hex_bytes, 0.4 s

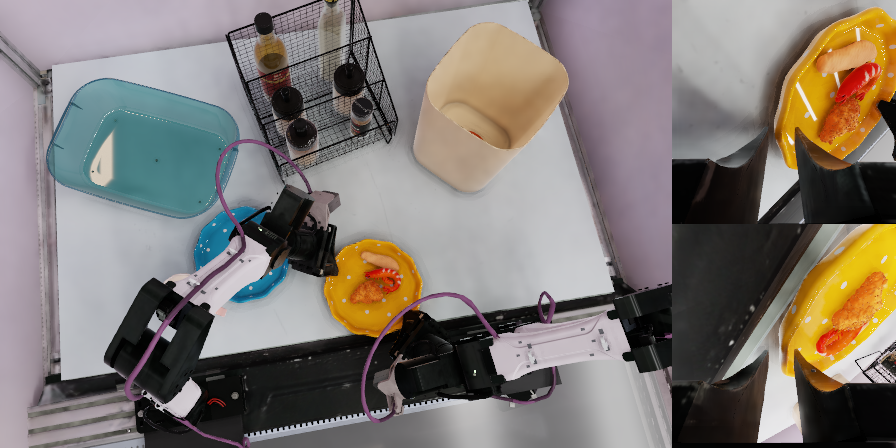R 141 1023 81, -42 84 34, -66 -54 53, 23. L -19 1020 185, 59 81 8, 77 -53 -36, 23. Camera 1046, -1 97 26, 100 1 0

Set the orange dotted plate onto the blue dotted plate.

7FE80B7FA7FE7F8811FFF8008047FB800800800FFF
